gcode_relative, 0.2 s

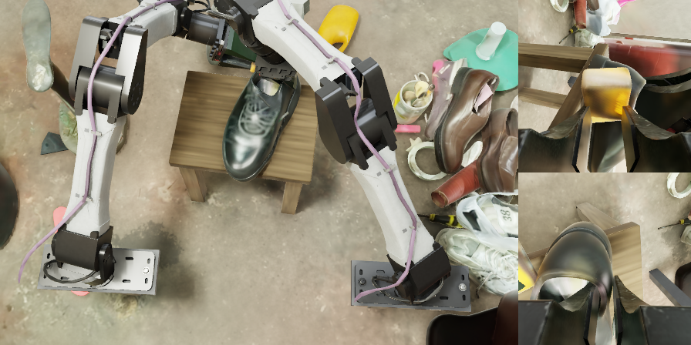R 380 -49 329, 20 -38 -90, -27 -91 33, 14. L 431 21 315, -8 -96 -28, -9 -27 96, 30. Camera -115 -15 1292, 30 2 -95, 5 -100 0

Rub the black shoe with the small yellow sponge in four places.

T1 G91 G1 X0.0 Y0.0 Z0.0 A0.0 B0.0 C0.0 S0.0
T2 G91 G1 X9.2 Y0.4 Z2.0 A-0.4 B0.2 C-0.9 S17.9
